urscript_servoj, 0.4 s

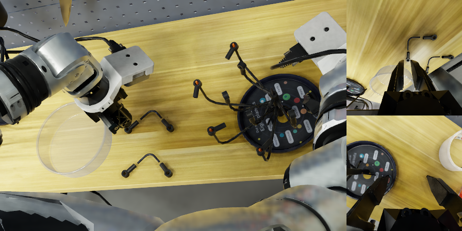R joints -44 -18 17 55 -3 24 29, 332 -161 16, 42 24 -87, 59 -80 7, 82. L joints -57 31 -60 38 -28 63 -28, 269 153 31, 0 1 -100, -69 -72 -1, 14. Camera -15 -215 697, 37 37 -85, 15 -93 -33
servoj([-0.7676, -0.3203, 0.2890, 0.9617, -0.0582, 0.4203, 0.4985]) # right
rq_move(0) # right
servoj([-0.9998, 0.5371, -1.0467, 0.6617, -0.4825, 1.1019, -0.4862]) # left
rq_move(211) # left

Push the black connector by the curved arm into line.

servoj([-0.7654, -0.3198, 0.2909, 0.9568, -0.0609, 0.4415, 0.4924]) # right
servoj([-0.5509, 0.9178, -0.6553, -0.2357, -0.6967, 1.2549, -0.1959]) # left
rq_move(213) # left
